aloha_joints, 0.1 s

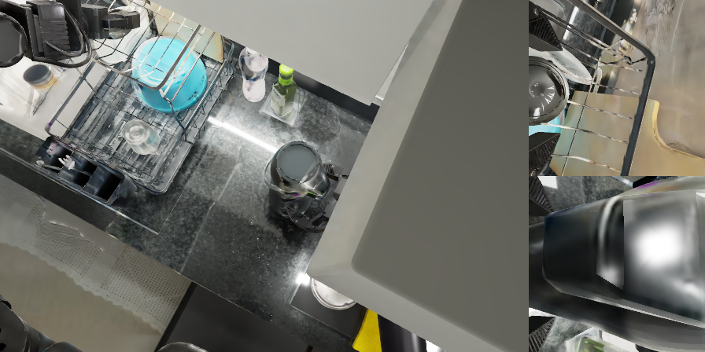R joints -20 -21 31 -102 3 30 62, 430 47 134, 10 83 -55, 99 -11 1, 103. L joints -74 83 -70 -89 111 40 34, 556 557 272, 63 21 -75, 32 -95 0, 89. Camera 216 15 1012, 22 12 -97, 47 -88 0
[-1.297, 1.443, -1.224, -1.556, 1.935, 0.705, 0.586, 0.86, -0.347, -0.370, 0.536, -1.776, 0.058, 0.526, 1.080, 1.00]

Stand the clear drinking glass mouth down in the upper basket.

[-1.295, 1.443, -1.225, -1.556, 1.934, 0.703, 0.585, 0.87, -0.345, -0.372, 0.535, -1.776, 0.058, 0.532, 1.080, 0.61]
